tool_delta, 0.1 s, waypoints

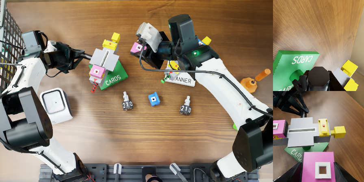R 3 693 367, -75 57 34, 41 1 91, 40. L -228 809 409, 55 67 51, 24 -71 66, 20. Camera 906, -1 95 30, 100 1 0

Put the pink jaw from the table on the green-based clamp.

R499513548499499498485 L500500499500500500494
